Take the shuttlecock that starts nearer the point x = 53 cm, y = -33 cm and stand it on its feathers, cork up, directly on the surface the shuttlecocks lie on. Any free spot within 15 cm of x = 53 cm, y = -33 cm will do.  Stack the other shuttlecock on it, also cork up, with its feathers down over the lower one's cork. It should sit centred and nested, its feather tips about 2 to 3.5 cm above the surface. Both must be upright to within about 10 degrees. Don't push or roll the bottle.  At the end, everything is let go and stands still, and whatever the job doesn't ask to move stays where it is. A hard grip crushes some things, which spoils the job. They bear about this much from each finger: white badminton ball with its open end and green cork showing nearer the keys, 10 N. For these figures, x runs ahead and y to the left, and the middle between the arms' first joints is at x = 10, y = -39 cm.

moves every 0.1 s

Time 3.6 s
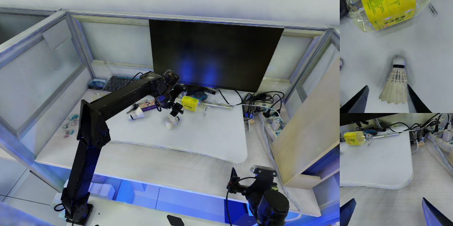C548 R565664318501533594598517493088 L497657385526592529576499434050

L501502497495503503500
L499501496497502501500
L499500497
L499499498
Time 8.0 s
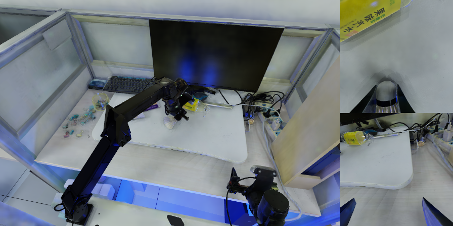C548 R565664318501533594598517493088 L504672389523596516566497425025

L499502499
L498503499
L499502500
L496497498500503500500
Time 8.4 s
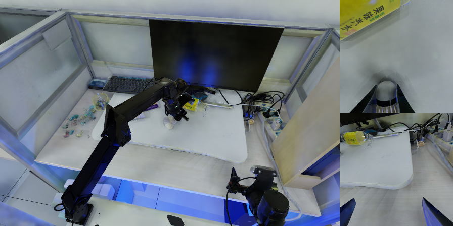C548 R565664318501533594598517493088 L504673388522596516566497425025

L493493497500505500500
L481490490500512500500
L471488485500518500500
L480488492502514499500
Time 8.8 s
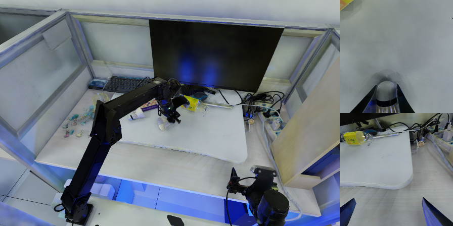C548 R565664318501533594598517493088 L496671384523597510554496416025

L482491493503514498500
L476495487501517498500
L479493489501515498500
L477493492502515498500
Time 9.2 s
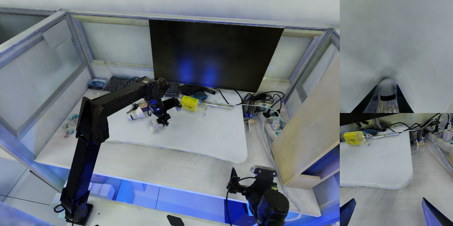C548 R565664318501533594598517493088 L487669380526596506539495408023

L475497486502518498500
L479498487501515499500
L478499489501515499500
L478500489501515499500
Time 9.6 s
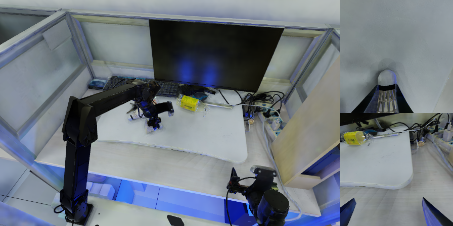C548 R565664318501533594598517493088 L478669375528596501520496402023

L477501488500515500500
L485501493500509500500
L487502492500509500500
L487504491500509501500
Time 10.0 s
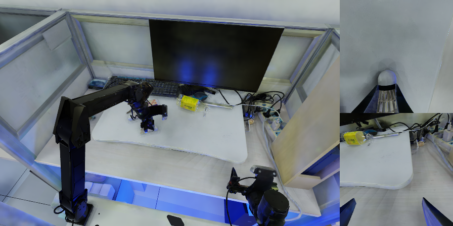C548 R565664318501533594598517493088 L473669373530595499507496400023

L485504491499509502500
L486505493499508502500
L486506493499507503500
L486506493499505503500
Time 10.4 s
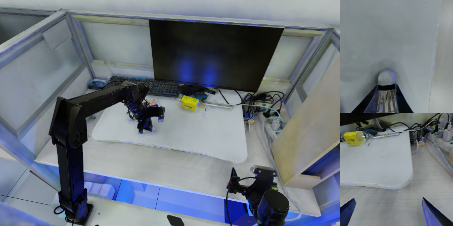C548 R565664318501533594598517493088 L471669372532595497497498400023

L486508494499506504500
L486510494498508504500
L486511494498509505500
L488511494498505505500
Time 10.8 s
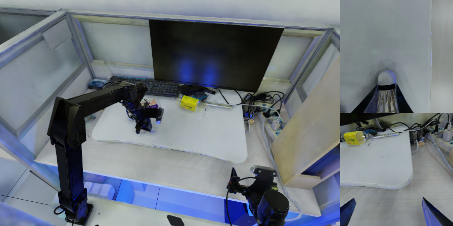C548 R565664318501533594598517493088 L470669371534594495488500401023

L488510494497502506500
L488510494497500506500
L488510494497500506500
L489510495497500506500
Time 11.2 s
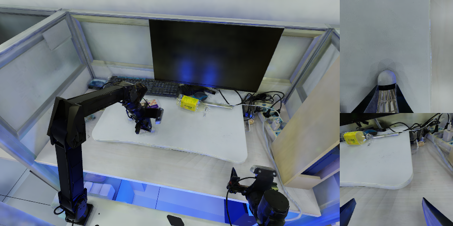C548 R565664318501533594598517493088 L470669371534594495486500401023

L488510495497500507500
L488510494497500507500
L488510494497499507500
L494505497498500503516
L500499500500500500516
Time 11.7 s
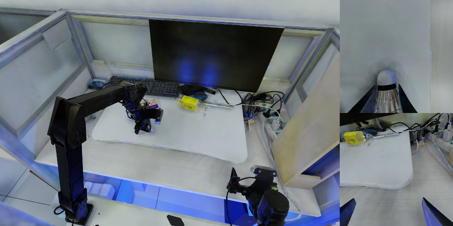C548 R565664318501533594598517493088 L469670371532595494486498401033

L502499500500500503510
L504498501501499507500
L503502499501498515500
L501505498501496520500
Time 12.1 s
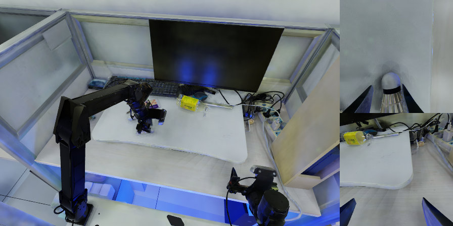C548 R565664318501533594598517493088 L471670371521598496487499401038

L500506498501496522500
L498506498501495523500
L496506498501495523500
L495506498501495523500
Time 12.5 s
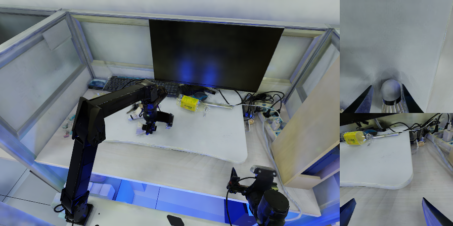C548 R565664318501533594598517493088 L473672371494600497491497400038

L494504499501496520500
L494502498501497517500
L494499499501498510500
L495499498500498505500
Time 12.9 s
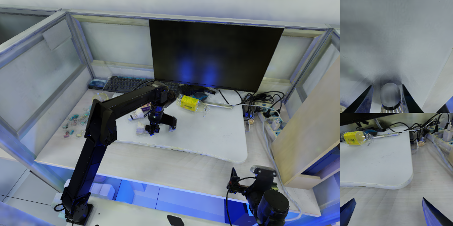C548 R565664318501533594598517493088 L472672371478598498494497400038

L497499499
L497500500
L497500500
L497499500
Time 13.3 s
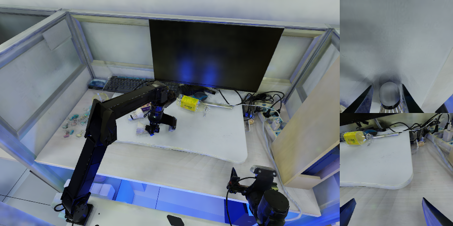C548 R565664318501533594598517493088 L472672371478598498494496400038

L498499500
hold
hold
hold
L499500498500498500500
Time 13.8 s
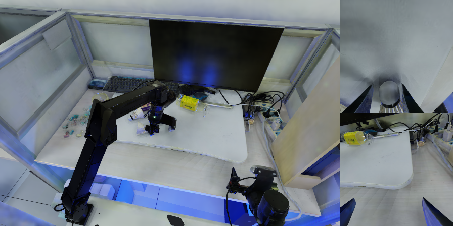C548 R565664318501533594598517493088 L472672371477597498495496400038

L498499496500496500500
L498499496
L499498498
L499497500
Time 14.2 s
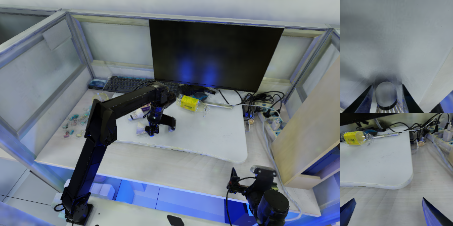C548 R565664318501533594598517493088 L471673370476597497498496400038

L500497500
L500497500
L500497500
hold
hold
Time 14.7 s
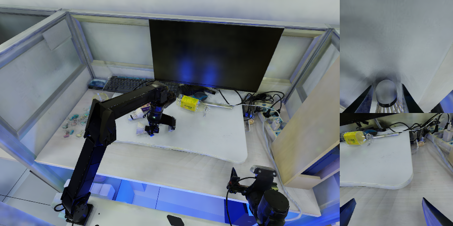C548 R565664318501533594598517493088 L471672370477597497498497400038

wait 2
L500500500500501500495
L500500500500501500495
L500500500500500500495
L500500500500500500495
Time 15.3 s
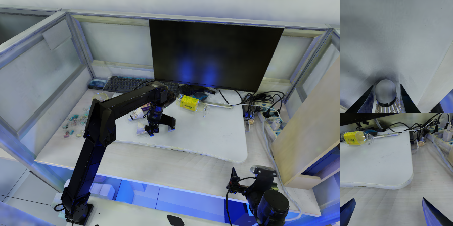C548 R565664318501533594598517493088 L471672370477597497498496400033

L500500500500500500495
L500500500500500500495
L500500500500500500495
L500500500500500500495
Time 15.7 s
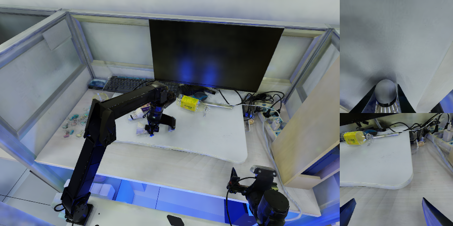C548 R565664318501533594598517493088 L471672370477597497498496400026

hold
hold
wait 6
L500493500
L500486500
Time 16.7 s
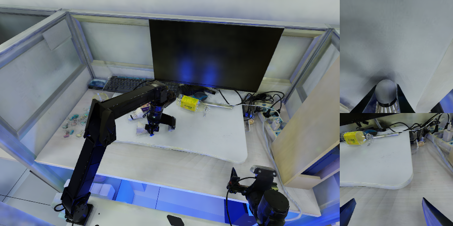C548 R565664318501533594598517493088 L471671370477597497498497400025

L501479500501499496500
L501476499502498492500
L505475500504496486500
L507478500505495482500
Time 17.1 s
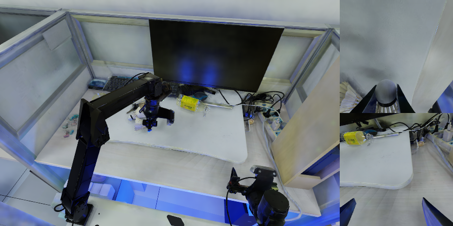C548 R565664318501533594598517493088 L471662370488599501501501400025

L511483501505495479500
L512485502505494478500
L515488503506494478500
L516489503506494479500
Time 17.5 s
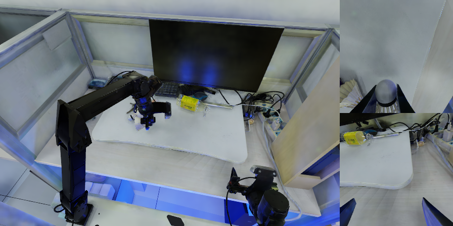C548 R565664318501533594598517493088 L473657370512599509510508401025

L517489504506494478500
L518489504506495478500
L518489505506495478500
L518489506507494478500
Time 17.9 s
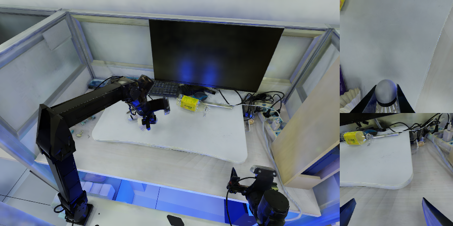C548 R565664318501533594598517493088 L477654370535592518519512403025

L519489506507494477500
L520487506507494477500
L520487506507495477500
L520487506507495477500
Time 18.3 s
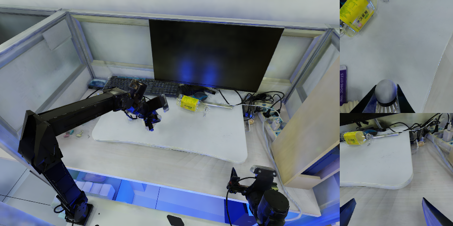C548 R565664318501533594598517493088 L482652371554579529530514406025

L519488506507495477500
L519489506507495476500
L519489506507495476500
L519488506507495476500
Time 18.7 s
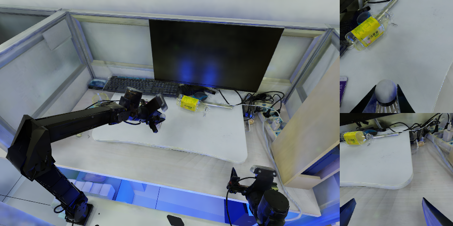C548 R565664318501533594598517493088 L487652372569560540541513410025

L518488506508495477500
L518488505508495477500
L517489505508495477500
L516490505508495476500
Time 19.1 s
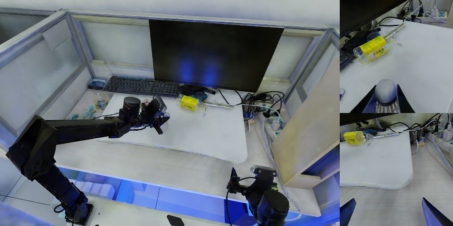C548 R565664318501533594598517493088 L492651373578537550550509414025

L514493505508495477500
L513492505509494477500
L511494505509494477500
L509496504508494477500
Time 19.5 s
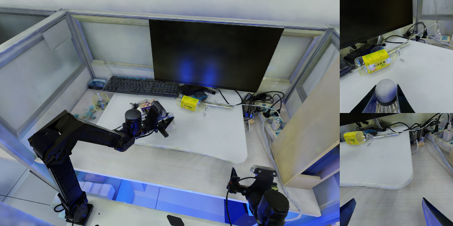C548 R565664318501533594598517493088 L497653375581513558558502419025

L506499503507496482500
L505502502506497487500
L503504501504499492500
L502506499502500496500
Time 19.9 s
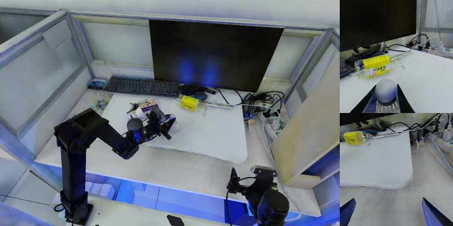C548 R565664318501533594598517493088 L498656376579500561561499421025

L501504499
L501506499
L502505499
L502505499
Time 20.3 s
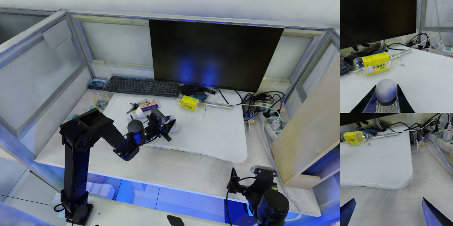C548 R565664318501533594598517493088 L498659376579499561561499421025

L501504499
L501504500
hold
hold
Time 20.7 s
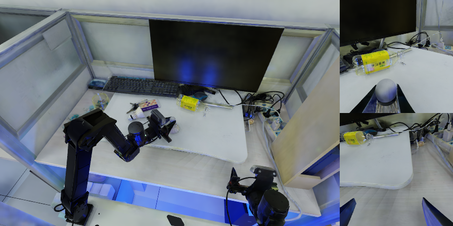C548 R565664318501533594598517493088 L498661375579499561561499421025

hold
hold
hold
hold
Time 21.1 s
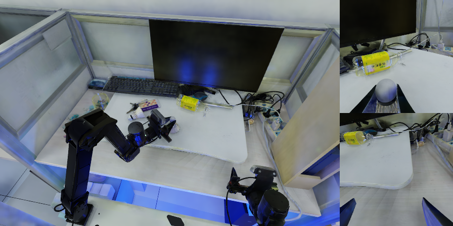C548 R565664318501533594598517493088 L499660376579498561561499421025

hold
hold
hold
L500500499500500500525
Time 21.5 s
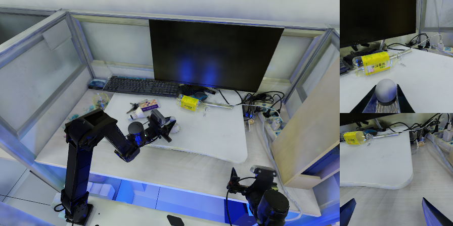C548 R565664318501533594598517493088 L499660376579498561561499421030

L500500499500500500525
L500501500500500500515
hold
hold
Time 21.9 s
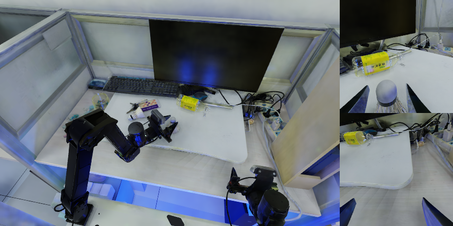C548 R565664318501533594598517493088 L499660375579498561561499420049

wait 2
L498500499
L496500497
L493500494
L490498492
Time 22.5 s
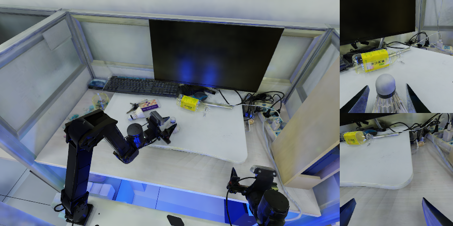C548 R565664318501533594598517493088 L497661374579499561561499421049

L488496492497497497500
L487496491494495494500
L486496492490490491500
L486496493487488489500
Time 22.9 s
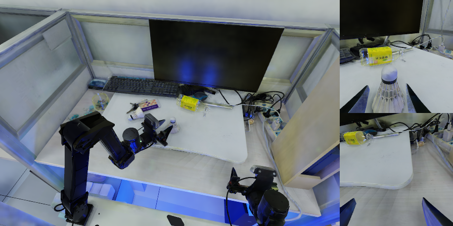C548 R565664318501533594598517493088 L492661370574499567566487426049

L485495494485487488500
L484496495484487488500
L483498496484487489500
L483499497484487489500
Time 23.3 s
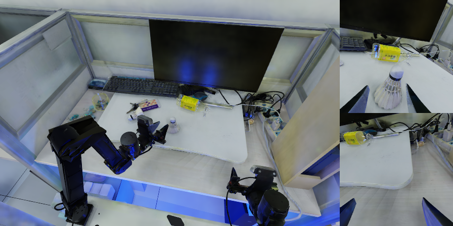C548 R565664318501533594598517493088 L487658367562502578573465442049

L482499498483486489500
L482500499483486489500
L482501501483487490500
L482502502483487490500
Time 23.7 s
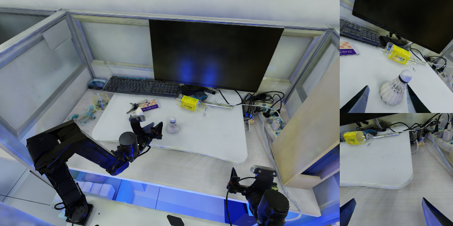C548 R565664318501533594598517493088 L482656366549509586574444463049

L482502503483487490500
L483503504483487490500
L483502506483487490500
L483502506482487490500
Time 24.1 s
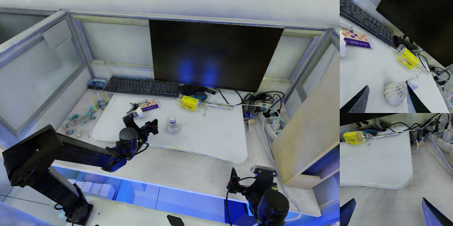C548 R565664318501533594598517493088 L477655367538520590569429487049

L483502507482486490500
L483503507483486490500
L482504507483486490500
L482503507483487490500
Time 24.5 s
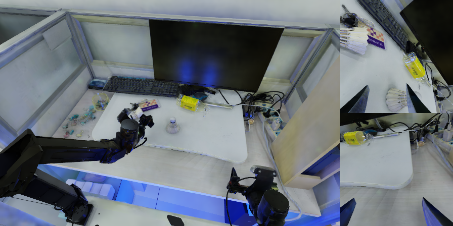C548 R565664318501533594598517493088 L471654370527533590558419513049

L482502507483487490500
L483503506483487490500
L485503505483487489500
L485503505483487489500
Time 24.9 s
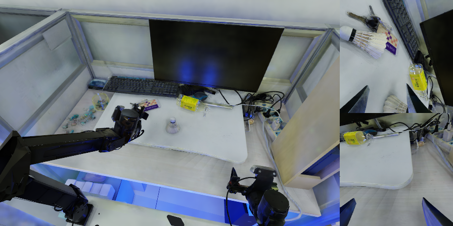C548 R565664318501533594598517493088 L466653373518548586541417537049

L485503506483487490500
L484503506483488490500
L484505505482488490500
L485505504482488490500
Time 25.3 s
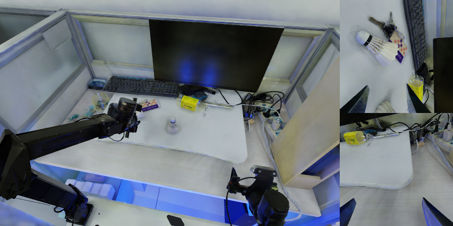C548 R565664318501533594598517493088 L460652377512561578522422558049

L485505504482488490500
L485505504483487490500
L485505503483487489500
L485505503482488489500
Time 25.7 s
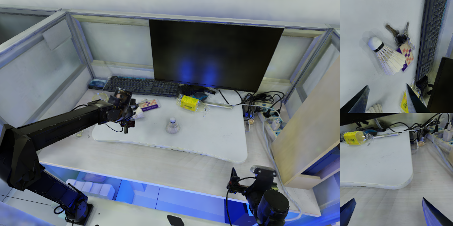C548 R565664318501533594598517493088 L455652380511574567500433574049

L485504503482488490500
L486504503482488490500
L486505502482488490500
L485506501482487489500
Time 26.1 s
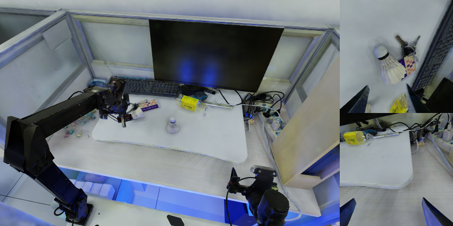C548 R565664318501533594598517493088 L450652384512584553479450584049

L491505498488492493500
L492504497489493494500
L493503499489493494500
L490503500489492494500
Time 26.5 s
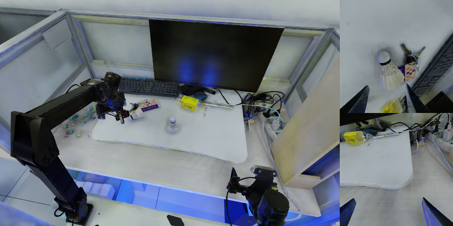C548 R565664318501533594598517493088 L446653385515589544466463586049

L494503497492496496500
L495503496492496496500
L495503497490494494500
L493504497488492493500
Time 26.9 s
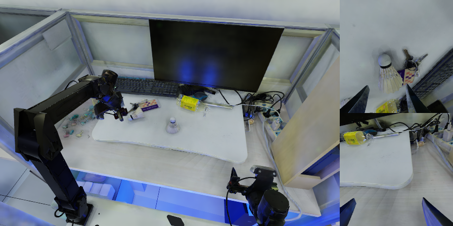C548 R565664318501533594598517493088 L444654386518591537457473586049

L495503496491495495500
L497503495491495495500
L498502496490494495500
L499502495492496496500
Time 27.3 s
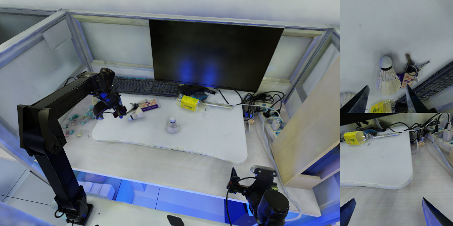C548 R565664318501533594598517493088 L443654387521593530450484585049

L499502494495498498500
L500501495497499499500
L500500495
L500501495
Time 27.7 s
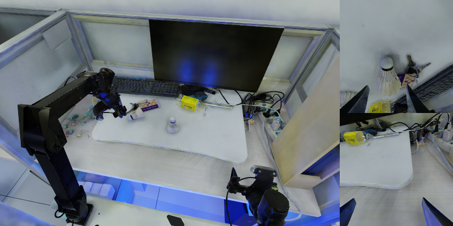C548 R565664318501533594598517493088 L443655387522593529448486584049

L500501495
L500500497
L500500498
hold
